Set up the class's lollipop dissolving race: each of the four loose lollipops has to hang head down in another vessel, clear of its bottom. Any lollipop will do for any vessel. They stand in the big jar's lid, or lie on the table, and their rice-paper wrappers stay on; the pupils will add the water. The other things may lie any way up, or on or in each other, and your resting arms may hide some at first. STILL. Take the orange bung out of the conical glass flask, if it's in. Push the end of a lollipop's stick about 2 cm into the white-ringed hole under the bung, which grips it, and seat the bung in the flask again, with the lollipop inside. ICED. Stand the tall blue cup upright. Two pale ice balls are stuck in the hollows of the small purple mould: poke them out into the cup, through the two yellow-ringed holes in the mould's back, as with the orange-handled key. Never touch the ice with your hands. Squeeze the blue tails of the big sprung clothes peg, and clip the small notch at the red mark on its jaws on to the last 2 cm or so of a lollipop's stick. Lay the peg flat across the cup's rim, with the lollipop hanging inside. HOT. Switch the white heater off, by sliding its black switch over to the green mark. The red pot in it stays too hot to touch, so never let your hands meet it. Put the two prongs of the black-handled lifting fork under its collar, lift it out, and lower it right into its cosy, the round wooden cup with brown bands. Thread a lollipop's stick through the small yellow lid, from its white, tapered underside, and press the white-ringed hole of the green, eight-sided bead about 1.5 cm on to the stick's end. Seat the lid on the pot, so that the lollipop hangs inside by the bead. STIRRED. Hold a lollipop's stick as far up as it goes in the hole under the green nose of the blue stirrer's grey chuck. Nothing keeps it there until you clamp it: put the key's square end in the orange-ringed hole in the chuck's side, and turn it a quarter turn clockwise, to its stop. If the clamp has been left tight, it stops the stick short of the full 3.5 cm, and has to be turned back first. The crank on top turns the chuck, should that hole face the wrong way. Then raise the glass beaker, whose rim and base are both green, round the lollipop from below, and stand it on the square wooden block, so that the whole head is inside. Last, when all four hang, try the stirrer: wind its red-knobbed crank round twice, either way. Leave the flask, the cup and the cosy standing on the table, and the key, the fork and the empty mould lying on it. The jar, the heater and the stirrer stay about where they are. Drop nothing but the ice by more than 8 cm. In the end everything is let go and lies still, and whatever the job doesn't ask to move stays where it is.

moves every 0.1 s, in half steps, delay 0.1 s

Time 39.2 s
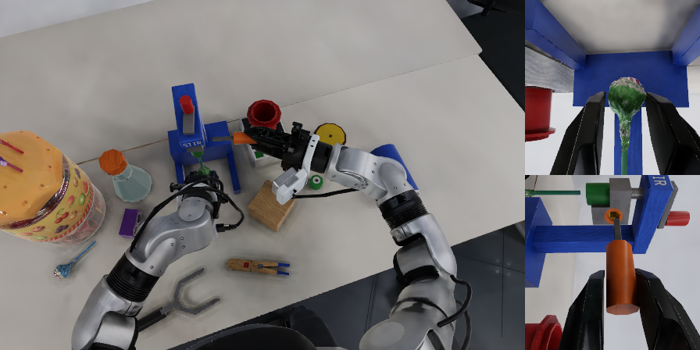C567 R493628322405499531501400501019e560628272 L471654316493567574400497494026e447629249

R491504507 L501488503
R490502509 L501488503e492482505
R494504504 L501488503e491482507
R496506501 L501490503
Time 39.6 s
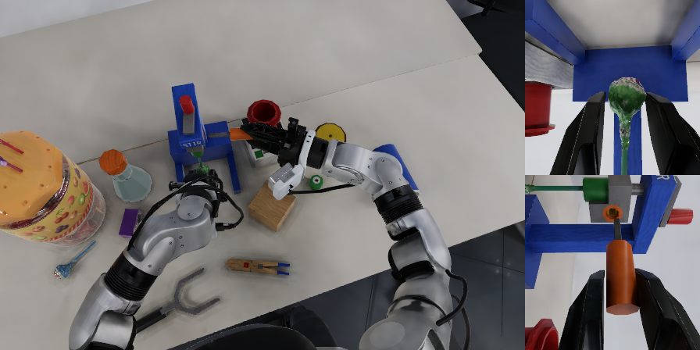C567 R492627324405499531501400501019e558628274 L471653316493566575400497494026e447628249

R499504497 L504490501
R499504497 L501486503
L501488503
L501488504
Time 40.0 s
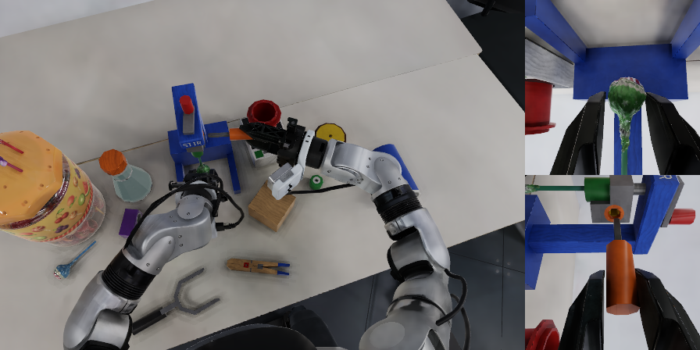C567 R492628324405499531501400501019e558628274 L471652316493567574400497494026e446626250

L501488504
L501488504
L501488504
L501488504
